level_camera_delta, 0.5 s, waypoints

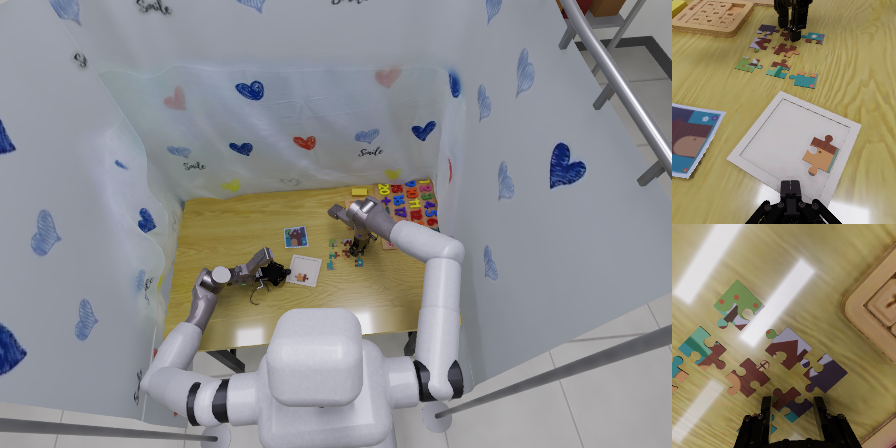R 56 1289 629, -1 100 2, 72 0 70, 40. L -201 1289 545, 79 54 30, 35 1 -94, 0. Camera 1302, -2 87 50, 100 2 0

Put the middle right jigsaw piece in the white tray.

R500489497499500500494 L499503499499500501500
